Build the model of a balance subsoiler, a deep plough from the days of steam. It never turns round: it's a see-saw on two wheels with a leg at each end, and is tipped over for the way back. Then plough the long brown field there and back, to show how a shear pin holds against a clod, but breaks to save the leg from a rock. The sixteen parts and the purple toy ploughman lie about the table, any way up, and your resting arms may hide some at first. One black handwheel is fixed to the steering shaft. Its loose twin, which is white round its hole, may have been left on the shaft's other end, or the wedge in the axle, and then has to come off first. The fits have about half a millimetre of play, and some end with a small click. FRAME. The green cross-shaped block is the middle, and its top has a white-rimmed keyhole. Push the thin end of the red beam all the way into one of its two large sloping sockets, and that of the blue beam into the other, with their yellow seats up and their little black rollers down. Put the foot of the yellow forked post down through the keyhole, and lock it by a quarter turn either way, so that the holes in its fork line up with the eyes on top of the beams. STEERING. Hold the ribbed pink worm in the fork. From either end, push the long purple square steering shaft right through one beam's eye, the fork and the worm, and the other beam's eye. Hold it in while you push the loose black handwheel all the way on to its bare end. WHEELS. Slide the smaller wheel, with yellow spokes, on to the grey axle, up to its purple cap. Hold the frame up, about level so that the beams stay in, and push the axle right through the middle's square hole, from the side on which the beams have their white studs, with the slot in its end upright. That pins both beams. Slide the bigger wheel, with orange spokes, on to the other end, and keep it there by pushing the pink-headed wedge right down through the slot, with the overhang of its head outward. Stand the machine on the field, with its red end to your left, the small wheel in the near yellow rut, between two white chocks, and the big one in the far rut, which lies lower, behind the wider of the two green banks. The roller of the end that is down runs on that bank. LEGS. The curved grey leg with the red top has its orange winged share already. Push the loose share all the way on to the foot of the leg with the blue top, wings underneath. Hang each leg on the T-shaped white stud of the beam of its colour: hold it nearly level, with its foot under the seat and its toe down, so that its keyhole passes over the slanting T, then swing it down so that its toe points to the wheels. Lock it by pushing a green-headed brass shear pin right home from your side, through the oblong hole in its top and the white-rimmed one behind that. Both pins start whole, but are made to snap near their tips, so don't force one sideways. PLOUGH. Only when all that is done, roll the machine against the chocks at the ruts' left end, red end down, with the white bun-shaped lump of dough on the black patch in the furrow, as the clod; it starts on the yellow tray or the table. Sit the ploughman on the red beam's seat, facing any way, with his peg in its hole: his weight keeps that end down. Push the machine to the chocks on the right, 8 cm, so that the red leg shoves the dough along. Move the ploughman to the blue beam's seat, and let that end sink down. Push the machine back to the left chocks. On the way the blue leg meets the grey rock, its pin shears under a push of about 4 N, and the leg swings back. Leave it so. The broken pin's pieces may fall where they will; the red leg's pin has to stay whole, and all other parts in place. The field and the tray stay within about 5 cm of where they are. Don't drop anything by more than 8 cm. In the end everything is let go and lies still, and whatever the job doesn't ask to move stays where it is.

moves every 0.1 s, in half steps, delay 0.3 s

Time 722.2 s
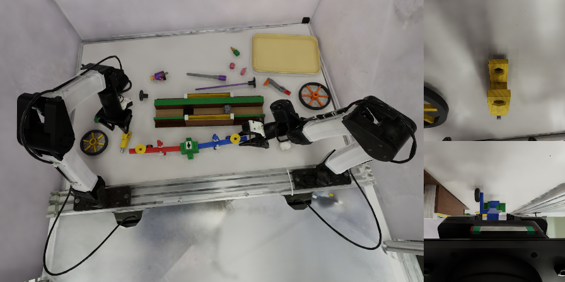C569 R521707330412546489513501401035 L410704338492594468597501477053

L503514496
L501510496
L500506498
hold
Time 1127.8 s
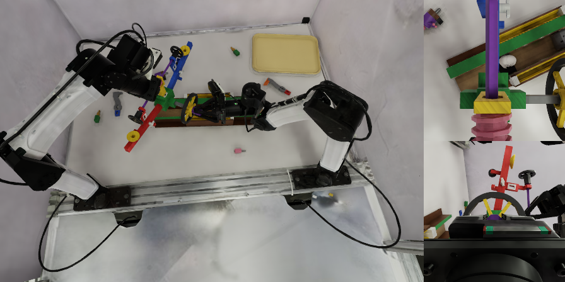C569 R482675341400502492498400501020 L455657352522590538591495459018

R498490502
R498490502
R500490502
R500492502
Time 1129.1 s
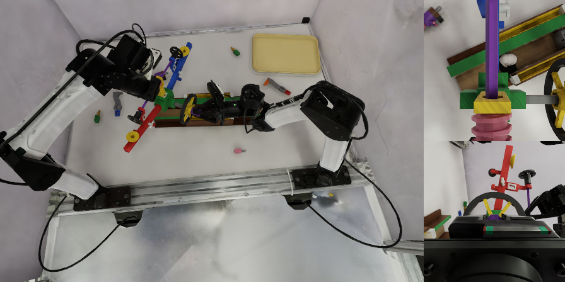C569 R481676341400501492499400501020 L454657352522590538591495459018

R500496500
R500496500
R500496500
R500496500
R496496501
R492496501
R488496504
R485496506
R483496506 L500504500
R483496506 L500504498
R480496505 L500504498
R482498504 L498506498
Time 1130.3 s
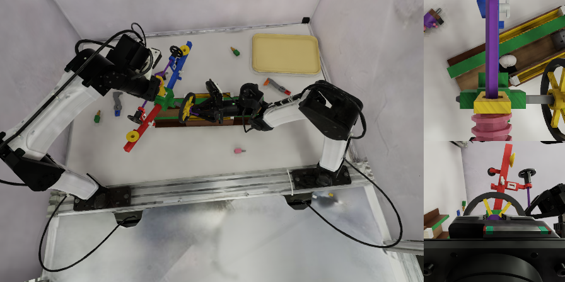C569 R480675342400500492500400501020 L455657352523589539591495459018

R480498505 L498506498
R480498505 L498504498
R482498504 L500504498
R480498503 L498504498
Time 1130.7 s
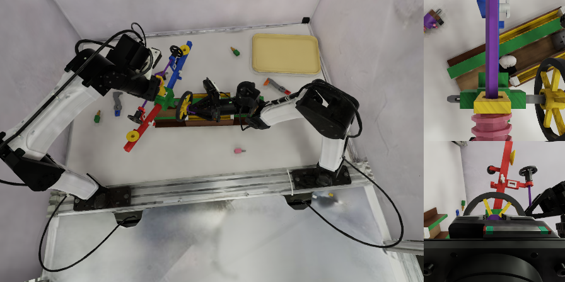C569 R477675343400500492500400501020 L455657352523589539591495459018

R480498505 L498504498
R482498502 L498504498
R484498502 L500504498
R484498502 L500504498
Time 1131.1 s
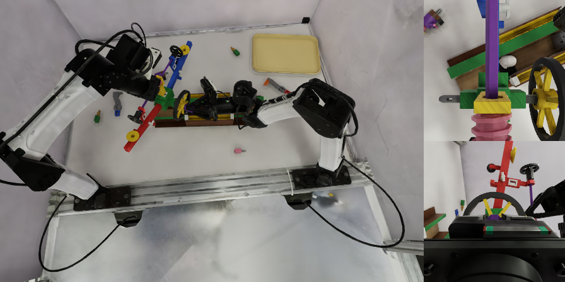C569 R475675344400500492500400501020 L455657352523589539591495459018

R484498502 L500504498
R482498502 L498504498
R486498502 L498504498
R486498504
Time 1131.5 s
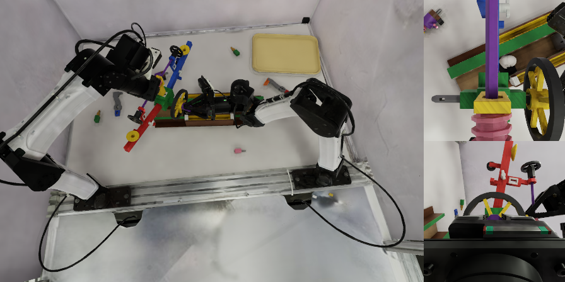C569 R473676345400500492500400501020 L455657352523589539591495459018

R490498503
R492498503
R494498501 L502502498
R496498501 L504502497
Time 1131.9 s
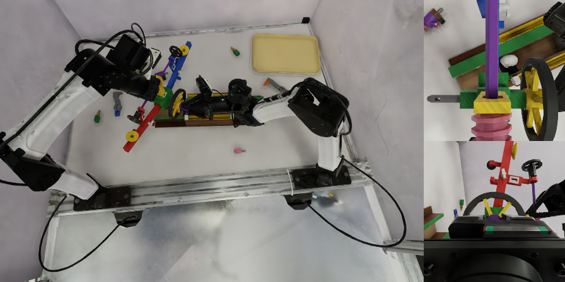C569 R471676346400500492500400501020 L454657352522589539591496460018

R496498501 L504502497
L504502499
L504502499
L504502499
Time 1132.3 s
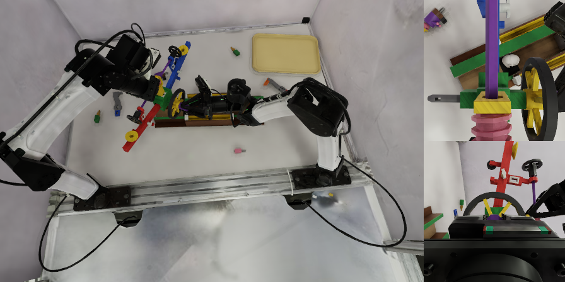C569 R471676346400500491500400501020 L454657352521590539592496460018

L506502499
L504502499
L504500499
L504500499
R500496502 L506500499
R500496502 L504500501
L504500501
L504500499
L504500499
L504500501
L504500499
L504500501
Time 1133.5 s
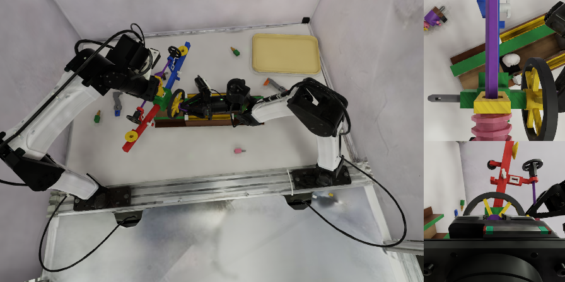C569 R470676346400501491499400501020 L453657352521590539592496460018

L504500499
L504500499
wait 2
L504500501
L504498499500502500519
L506498497502504500519
L504498499500502500518
R501492496 L486502504501496508500
R501492494 L482488500501496508500
R501492494 L481472496503498510500
R501492494 L471438506512504513500
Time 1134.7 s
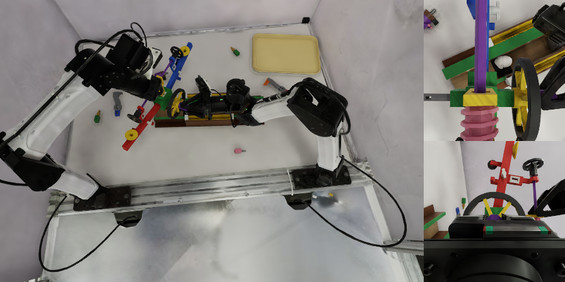C569 R470677346400502493498400502020 L456657352525589538591492458036

R501492494 L462406515518508516500
R501496494 L441412568533522536508
R501498494 L420436614542530555508
R501496496 L388504644533536582512
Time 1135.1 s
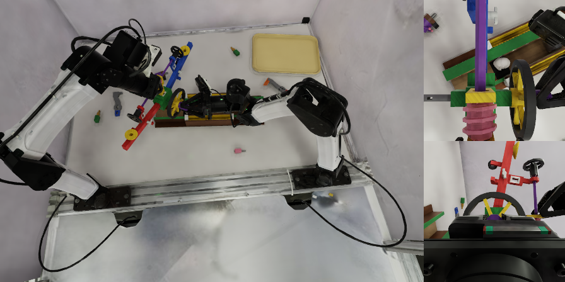C569 R470676346400501493499400501020 L456652353527588540590492457036

R499496496 L367554653524538602507
R500496498 L356576644513542609510
R500496498 L351576637506546608506
R500496498 L341568626502548605505
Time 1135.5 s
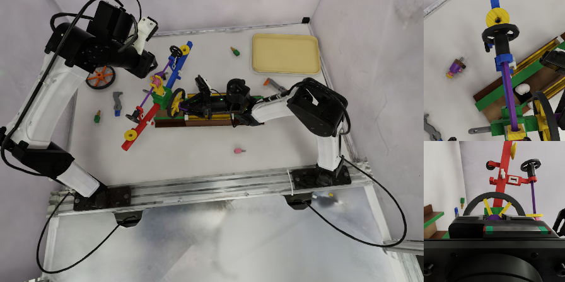C569 R470676346400501493499400501020 L451641368524583551581512443047

L334566617496548603500
L326570602487548603500
L321572593481548601500
L317578579471548597500
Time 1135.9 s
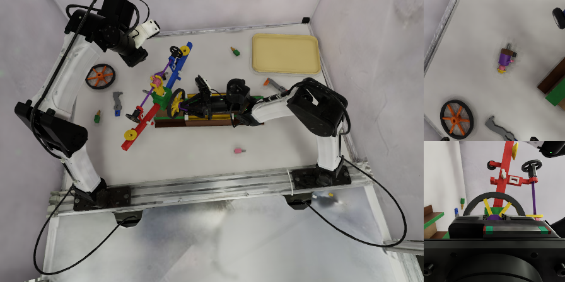C569 R470676346400501493499400501020 L435656389501587549555541427055

L313580567464548594500
L317590549453548585500
L320602528442546580500
L336614512437542569500
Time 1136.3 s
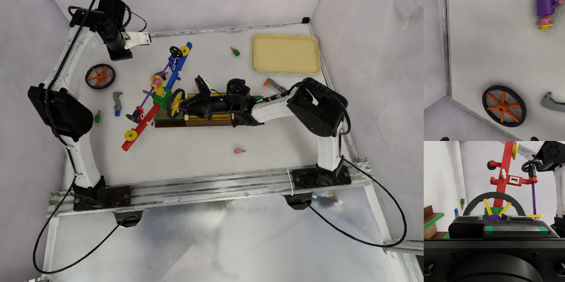C569 R470676346400501492499400501020 L414670404481588544518547414056

L350624498432538562500
L372612479438528549500
L389594466445520542500
L408560460460512534500
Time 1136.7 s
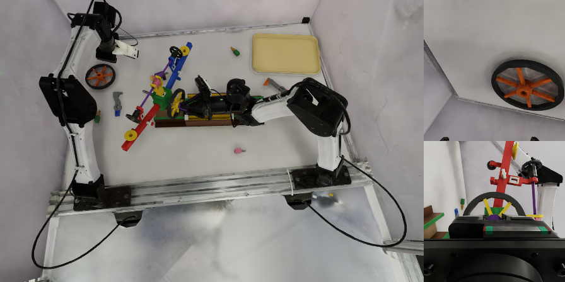C569 R470676346400501492499400501020 L392691414466589531484527405056

L421534466472506530500
L435516468479500527500
L445508469483498524500
L449506468483496524500
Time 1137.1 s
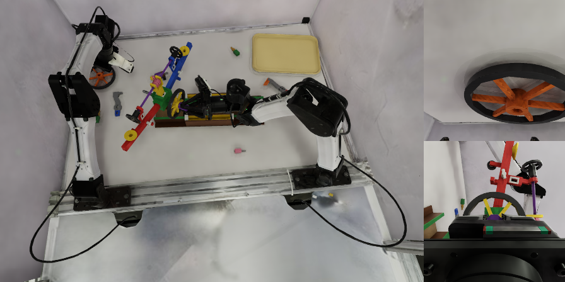C569 R470676346400501492499400501020 L384704414462590521473511404056

L451508464481494523500
L451502466483494522500
L451502466483494522500
L453500466483494522500
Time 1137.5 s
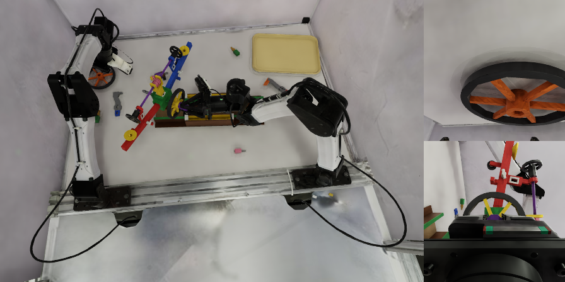C569 R470676346400501492499400501020 L382706414461590521471510405056

L462500471484496518500
L473498477488496516500
L486494488493498511500
L494488497501500506500
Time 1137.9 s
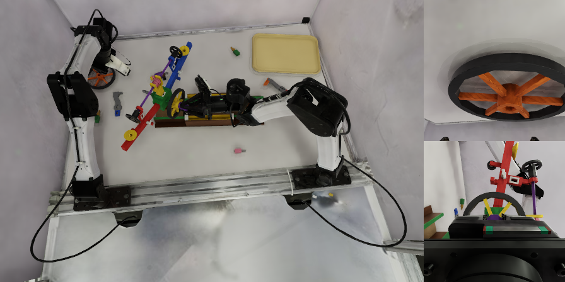C569 R470676346400501492499400501020 L379706412457589517472505404056

L498488502
L503490504
L505492505
L505490505
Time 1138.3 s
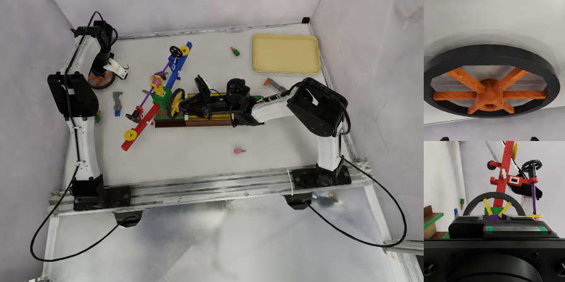C569 R470676346400501492499400501020 L376707409452587512473498404056

L505488505
L505488505
L505484505
L505478507
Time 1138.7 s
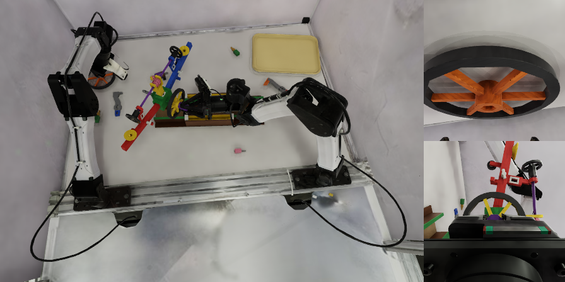C569 R470676346400501492499400501020 L376708409452587511473497404056

L505482505
L504490501
hold
L502504500
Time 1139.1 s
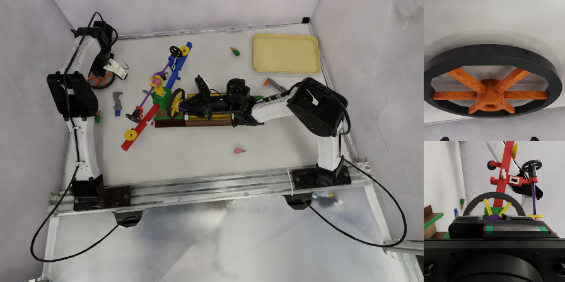C569 R470676346400501492499400501020 L376706409452586513473500404056

L502506500
L502506500
L502504500
L500504500
L500504500
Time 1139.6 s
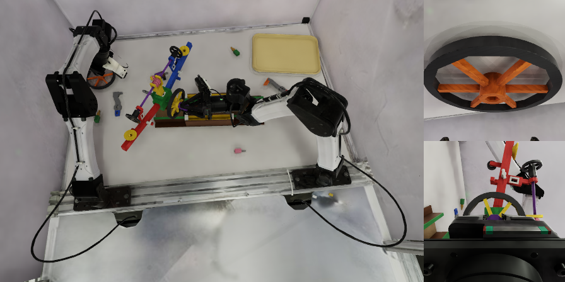C569 R470676346400501492499400501020 L376705410452587514473500404056

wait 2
L495508507500498502500
L488512514
L487526510
L488552502492500499500
L485574492488500498500
L479578493488500498500
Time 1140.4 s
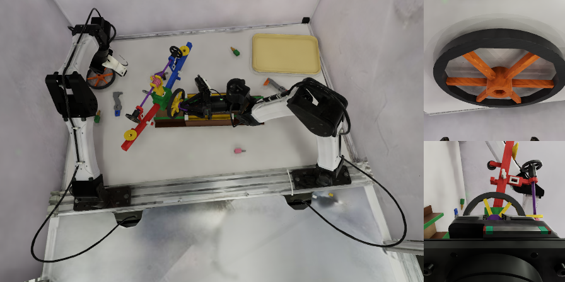C569 R470676346400501492499400501020 L376703412452586517473504404056

L481570492490498499500
L479566497492498499500
L484562498492498499500
L483564496492498499500
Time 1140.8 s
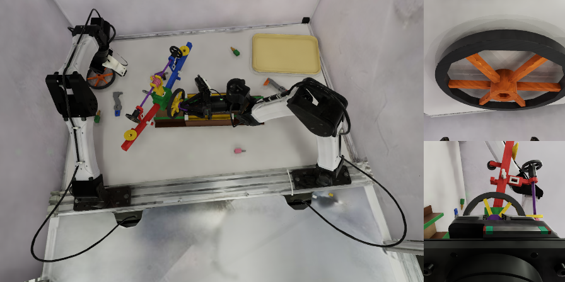C569 R470676346400501492499400501020 L375705412453587517472503404056

L481566494490498501500
L479564495492498501500
L481560494492498501500
L483558492490498503500
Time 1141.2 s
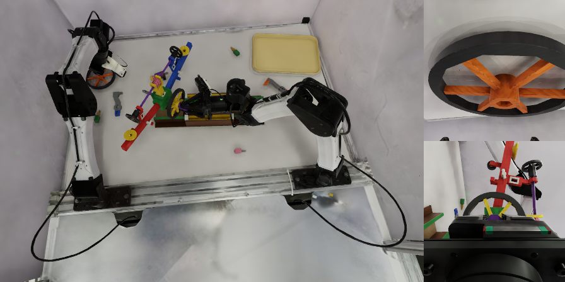C569 R470676346400501492499400501020 L374708413453587517472504404056

L483554492490498503500
L485550490490498503500
L485546490490498503500
L485544490492498503500
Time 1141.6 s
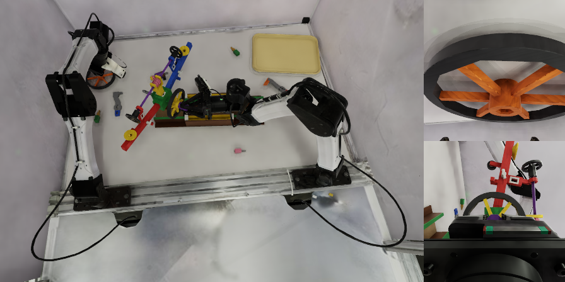C569 R470676346400501492499400501020 L373710413453587517472504404056

L485542490492498503500
L487542490492498503500
L487538490492498503500
L487536492492498503500
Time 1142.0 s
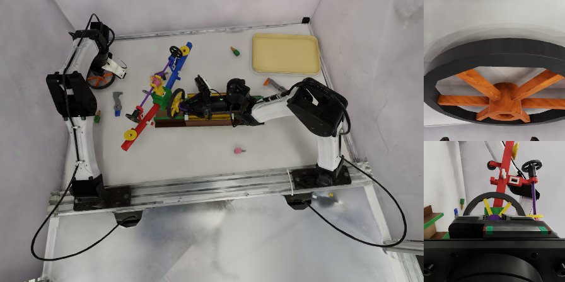C569 R470676346400501492499400501020 L372711413453587517472503404056

L489530491492498503500
L493518495
hold
L500496500
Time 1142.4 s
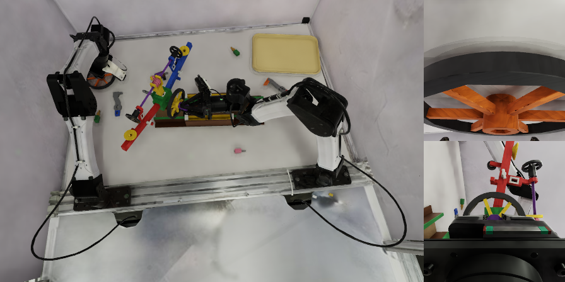C569 R470676346400501492499400501020 L371714412453587514473501404056

L502496500
L502496500
L502496500500500500460
L502496500500500500460
